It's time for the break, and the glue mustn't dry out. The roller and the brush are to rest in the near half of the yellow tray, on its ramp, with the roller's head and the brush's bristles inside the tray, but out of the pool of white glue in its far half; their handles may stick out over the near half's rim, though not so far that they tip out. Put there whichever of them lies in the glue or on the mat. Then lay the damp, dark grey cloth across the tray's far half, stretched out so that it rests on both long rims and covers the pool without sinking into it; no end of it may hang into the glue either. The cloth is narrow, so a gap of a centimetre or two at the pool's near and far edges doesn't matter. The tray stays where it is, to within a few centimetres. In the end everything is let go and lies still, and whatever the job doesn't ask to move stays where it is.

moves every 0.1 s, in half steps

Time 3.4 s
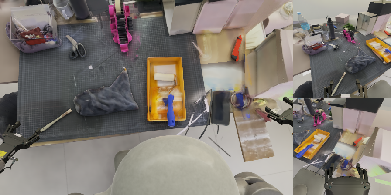C575 R615700298463556574589499545070e614678175 L402700279527559576594500467070e416666157

L498502504502500502500e498502502
L489510515503502506500e489506509
L475520530507504513500e476514518
L467530547510508519500e467520529
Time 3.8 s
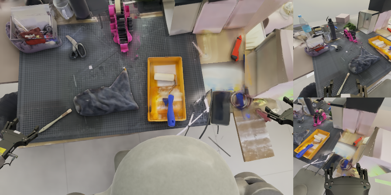C575 R615700298463556574589499545070e614678175 L398704283524558578593509465070e413667160

L466538559514512525500e458524538
L469544571517516532500e454524546
L474548580517520536500e449524555
L488550585517526538500e446520565
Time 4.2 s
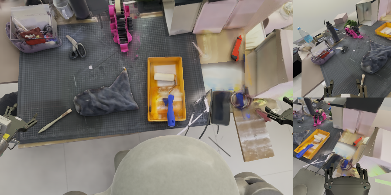C575 R615700298463556574589499545070e614678175 L391713298520554582582536456070e404672170

L502550589518534542500e445516571
L516552584518540546500e447508577
L529554573516546546500e450500580
L539556560512552545500e454492580
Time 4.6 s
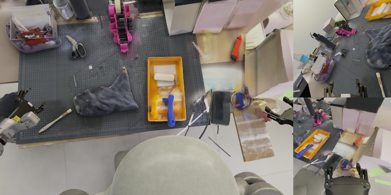C575 R615700298463556574589499545070e614678175 L395724314528551581548566442070e394673185

L540556542510554545500e461482579
L538556524506556543500e465474573
L532558503500556538500e471470570
L519554486497554534500e478468562
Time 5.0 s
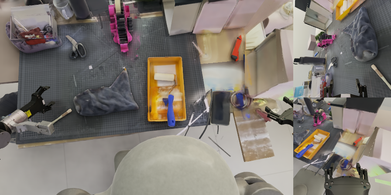C575 R615700298463556574589499545070e614678175 L403737316543559568499575434070e387668199

L507550472493548531500e483466553
L495542467491540527500e488466543
L489532467492532521500e491470533
L484522472493524515500e494478526
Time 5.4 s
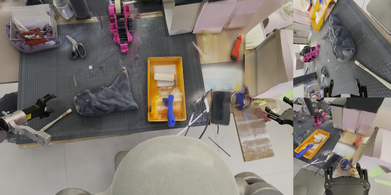C575 R615700298463556574589499545070e614678175 L403745310548571551467569435070e385662207

L490514481493514507500e497486516
L494504495e499494506
hold
hold
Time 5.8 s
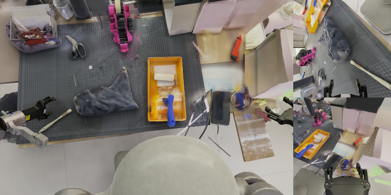C575 R615700298463556574589499545070e614678175 L402746308549573548464567435070e384661209

hold
hold
Le500506496
L498500500502502504500e500504496
L496502502503506508500e500498500
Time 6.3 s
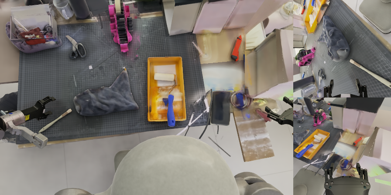C575 R615700298463556574589499545070e614678175 L401746308548574548461566436070e384661209

L500506502503510512500e499494506
L498506504504514518500e499492508
L497502506508518521500e499488508
L496502504508522523500e499486510
